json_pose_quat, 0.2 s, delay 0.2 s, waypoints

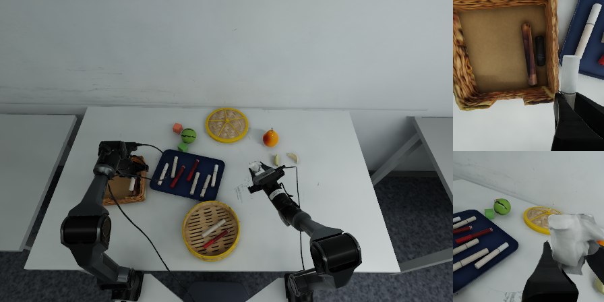R 380 -154 179, 87 43 -23, 47 -87 15, 44. L 353 316 156, 11 2 -99, 4 -100 -2, 14. Camera -103 -31 1045, 54 -1 -84, 1 -100 2
{"right": {"position": [0.380, -0.154, 0.179], "rotation": [0.095, -0.749, -0.236, -0.611], "gripper": 0.044}, "left": {"position": [0.353, 0.316, 0.156], "rotation": [0.010, -0.998, -0.020, -0.057], "gripper": 0.014}}

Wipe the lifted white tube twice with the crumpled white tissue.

{"right": {"position": [0.377, -0.155, 0.181], "rotation": [0.095, -0.747, -0.243, -0.611], "gripper": 0.038}, "left": {"position": [0.373, 0.386, 0.136], "rotation": [0.078, -0.994, -0.041, -0.060], "gripper": 0.000}}
